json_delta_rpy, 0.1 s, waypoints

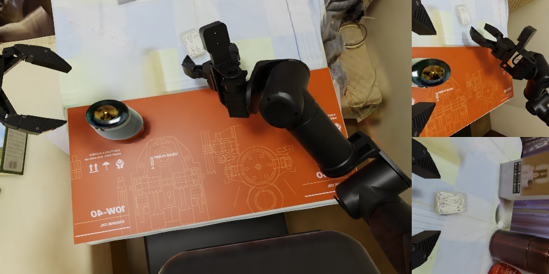R 541 -34 76, 72 19 -67, 26 -97 0, 86. L 399 247 240, -10 -73 -67, -99 15 -1, 103. Camera 170 20 774, 20 -3 -98, -16 -99 0

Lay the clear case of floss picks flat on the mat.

{"right": {"position": {"x": 8.5, "y": 2.5, "z": 3.2}, "rotation": {"roll": 0.0, "pitch": 0.2, "yaw": 0.3}}, "left": {"position": {"x": -0.2, "y": 1.0, "z": -2.5}, "rotation": {"roll": 0.0, "pitch": 0.8, "yaw": 0.1}}}
